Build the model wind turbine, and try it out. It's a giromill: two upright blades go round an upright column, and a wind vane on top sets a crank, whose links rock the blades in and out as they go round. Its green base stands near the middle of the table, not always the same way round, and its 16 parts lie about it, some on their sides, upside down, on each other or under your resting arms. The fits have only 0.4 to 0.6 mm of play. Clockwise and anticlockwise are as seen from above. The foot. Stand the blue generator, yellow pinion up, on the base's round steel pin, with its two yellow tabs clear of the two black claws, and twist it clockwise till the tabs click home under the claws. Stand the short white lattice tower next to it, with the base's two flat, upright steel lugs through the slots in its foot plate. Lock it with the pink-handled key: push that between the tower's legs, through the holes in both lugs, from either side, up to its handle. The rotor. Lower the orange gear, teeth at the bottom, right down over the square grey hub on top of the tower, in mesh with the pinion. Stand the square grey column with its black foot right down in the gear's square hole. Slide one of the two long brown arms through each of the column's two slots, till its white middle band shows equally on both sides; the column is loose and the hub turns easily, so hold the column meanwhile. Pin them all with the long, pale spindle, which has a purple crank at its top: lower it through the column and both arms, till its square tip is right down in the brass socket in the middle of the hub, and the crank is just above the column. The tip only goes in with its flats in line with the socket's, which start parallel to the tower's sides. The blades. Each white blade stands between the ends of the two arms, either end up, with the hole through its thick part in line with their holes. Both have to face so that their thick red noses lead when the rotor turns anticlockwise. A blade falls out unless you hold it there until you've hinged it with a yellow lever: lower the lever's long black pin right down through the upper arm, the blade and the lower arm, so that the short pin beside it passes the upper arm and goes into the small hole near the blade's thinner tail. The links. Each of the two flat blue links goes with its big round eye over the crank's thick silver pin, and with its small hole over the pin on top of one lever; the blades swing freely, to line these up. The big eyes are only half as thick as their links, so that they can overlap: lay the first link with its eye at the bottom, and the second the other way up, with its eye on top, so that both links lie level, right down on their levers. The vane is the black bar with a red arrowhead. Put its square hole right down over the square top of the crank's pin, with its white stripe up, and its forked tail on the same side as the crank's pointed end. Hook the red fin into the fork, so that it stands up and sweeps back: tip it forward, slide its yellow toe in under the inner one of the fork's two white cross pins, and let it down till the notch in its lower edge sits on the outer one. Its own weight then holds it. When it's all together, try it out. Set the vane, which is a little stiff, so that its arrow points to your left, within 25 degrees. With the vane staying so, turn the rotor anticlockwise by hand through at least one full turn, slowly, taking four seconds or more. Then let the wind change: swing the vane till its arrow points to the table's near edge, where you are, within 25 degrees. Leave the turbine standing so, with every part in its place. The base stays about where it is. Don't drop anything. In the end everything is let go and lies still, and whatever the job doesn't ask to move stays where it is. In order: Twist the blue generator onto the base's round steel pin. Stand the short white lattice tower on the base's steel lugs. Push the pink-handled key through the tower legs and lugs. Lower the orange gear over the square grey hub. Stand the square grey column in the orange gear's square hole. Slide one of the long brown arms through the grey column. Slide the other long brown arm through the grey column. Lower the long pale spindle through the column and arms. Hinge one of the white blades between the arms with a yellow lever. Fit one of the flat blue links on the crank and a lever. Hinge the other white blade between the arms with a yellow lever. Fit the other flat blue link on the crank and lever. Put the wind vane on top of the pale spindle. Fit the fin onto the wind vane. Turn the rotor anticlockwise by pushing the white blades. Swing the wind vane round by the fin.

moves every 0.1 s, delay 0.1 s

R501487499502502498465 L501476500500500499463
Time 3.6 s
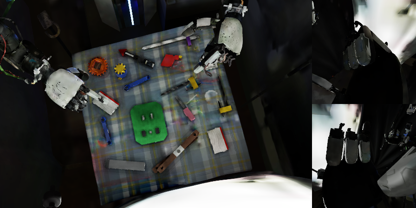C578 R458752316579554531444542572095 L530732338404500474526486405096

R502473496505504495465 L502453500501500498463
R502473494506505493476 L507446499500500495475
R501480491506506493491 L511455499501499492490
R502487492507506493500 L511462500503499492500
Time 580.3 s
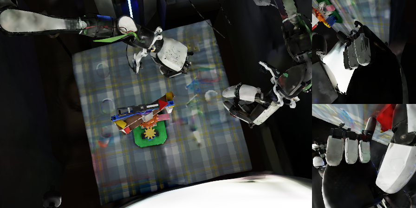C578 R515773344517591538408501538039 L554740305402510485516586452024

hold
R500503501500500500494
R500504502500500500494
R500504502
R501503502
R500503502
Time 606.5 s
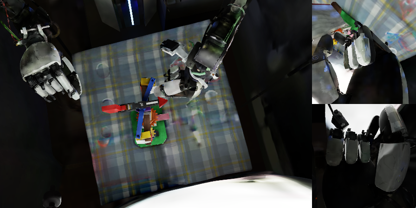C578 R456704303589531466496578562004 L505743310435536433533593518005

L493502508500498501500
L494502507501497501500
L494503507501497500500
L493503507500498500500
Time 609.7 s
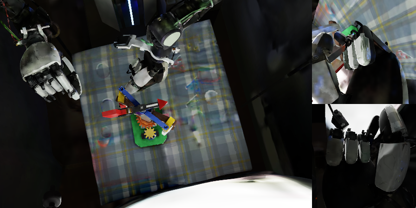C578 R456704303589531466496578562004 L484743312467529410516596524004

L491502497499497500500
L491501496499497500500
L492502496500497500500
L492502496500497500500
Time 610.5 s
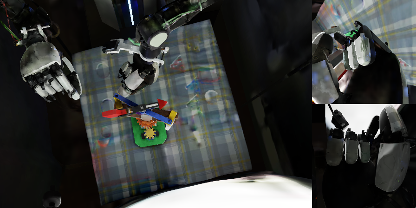C578 R456704303589531466496578562004 L479743308476526407512596524004

L493502495500497501500
L494502495500497500500
L494502494499497500500
L494502494499497500500
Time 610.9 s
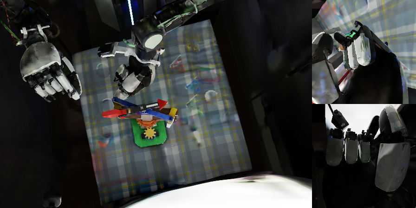C578 R456704303589531466496578562004 L478743306481525405510597524004

L494502494500497500500
L495502494500497500500
L495502494499496500500
L495502494499496500500
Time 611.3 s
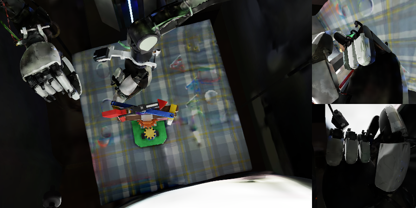C578 R456704303589531466496578562004 L476743303487524404508597523004

L495502494499497500500
L496502493500497500500
L497502493500497500500
L497502493499496500500
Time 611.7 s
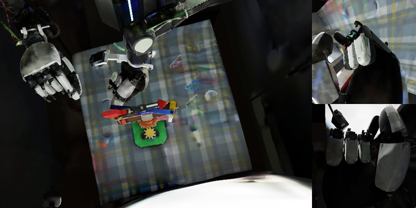C578 R456704303589531466496578562004 L475743301491524403506597523004

L497502493499496500500
L497502493499497500500
L497502493500497500500
L497502493500496500500
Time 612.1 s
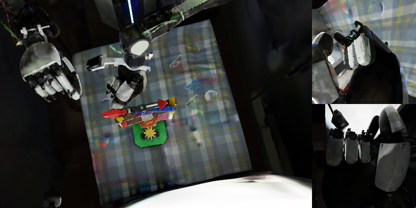C578 R456704303589531466496578562004 L475743297497522403504597522004

L498502493499496500500
L498502494499496500500
L498502493500496500500
L498502493500497500500
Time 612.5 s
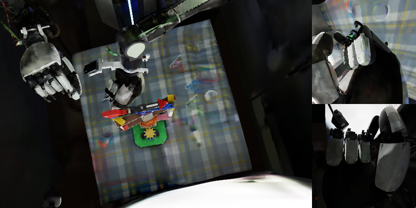C578 R456704303589531466496578562004 L474743295502521402503598521004

L499502493499496500500
L499502493499496500500
L499502493499496499500
L500502493499496500500
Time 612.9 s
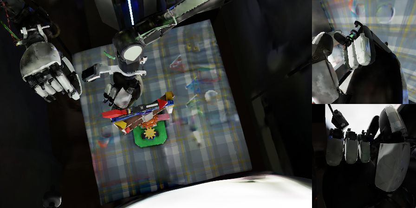C578 R456704303589531466496578562004 L475743291509520403501598520004

L500502493500496500500
L500502493500496500500
L501502493499495500500
L500502493499496500500
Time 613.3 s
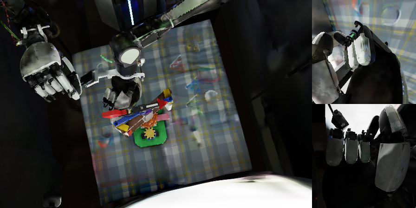C578 R456704303589531466496578562004 L476743289516519403499598520004

L500502493499496499500
L501502493499496499500
L501502494499496500500
L502503494500495500500
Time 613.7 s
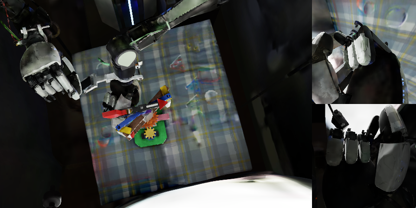C578 R456704303589531466496578562004 L477743286522518404498598518004

L503503494500495500500
L503502494499495500500
L503502494499495500500
L503502494499495499500
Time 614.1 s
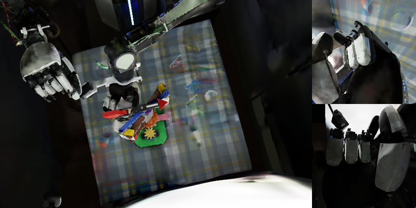C578 R456704303589531466496578562004 L478743284528517406496598517004

L501502497
L499502499
L498503501
L499503501
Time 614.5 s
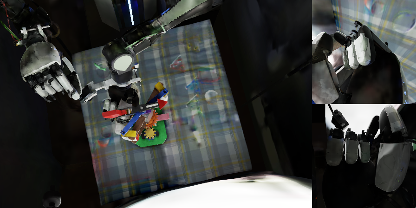C578 R456704303589531466496578562004 L479743282532516407496599516004

L499503500
L499503500
L499502500
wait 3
L493500509502508500500
L486500518503516500500
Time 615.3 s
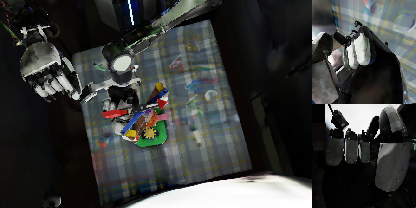C578 R456704303589531466496578562004 L477743283528516405499599517004

L486500527504519500500
L491499529503518500500
L498498532503518500500
L501498535503518500500
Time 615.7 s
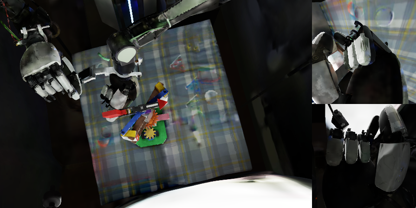C578 R456704303589531466496578562004 L471745295500522402505597522004

L508498536503517500500
L513497535503517499500
L512497522502510500500
L516497520502508500500
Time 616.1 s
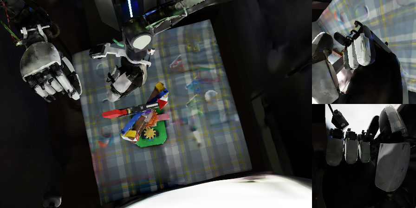C578 R456704303589531466496578562004 L474745308479527406512596525004

L519498526502513499500
L518498523502510499500
L525498518502508499500
L529498520502512499500
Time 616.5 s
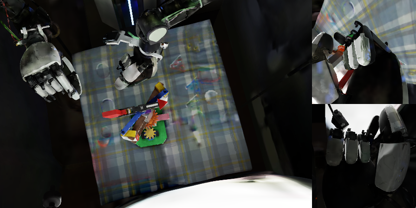C578 R456704303589531466496578562004 L479745317463529412518595524004

L529498517502510499500
L535498511501508499500
L537497510501511498500
L537497508502509499500
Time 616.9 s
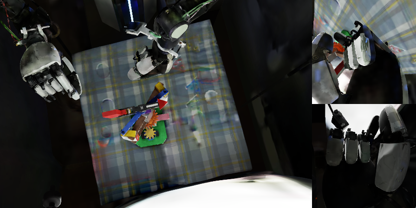C578 R456704303589531466496578562004 L490745325447532421525594522004

L538497498502508499500
L540498492502509498500
L541498487501508498500
L539498481501508498500
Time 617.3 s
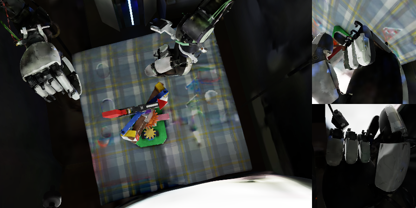C578 R456704303589531466496578562004 L503745324436536432532593519004

L536498477501509498500
L533498474501508498500
L525498470501509498500
L518498466502511498500
